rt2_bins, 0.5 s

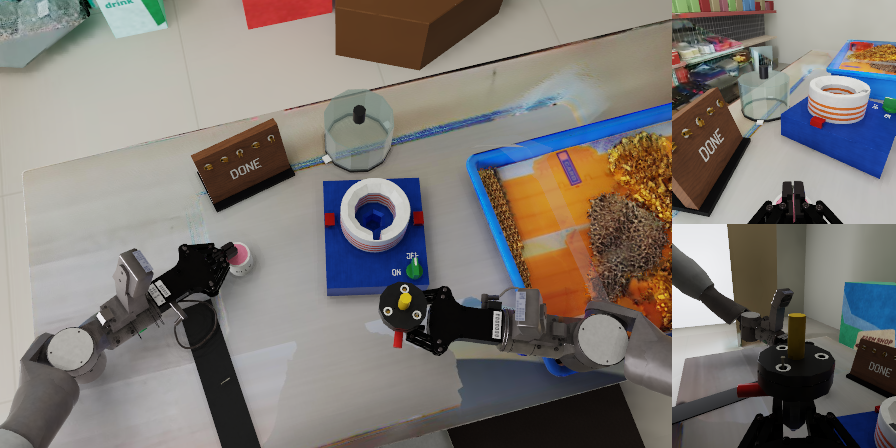R 311 -110 163, 43 90 1, 90 -43 -1, 20. L 502 85 80, 34 -93 -14, -94 -35 1, 2. Camera 160 26 985, 34 -11 -93, -31 -95 0

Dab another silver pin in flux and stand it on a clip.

0 128 128 128 128 128 128 255 86 96 171 124 127 112 255
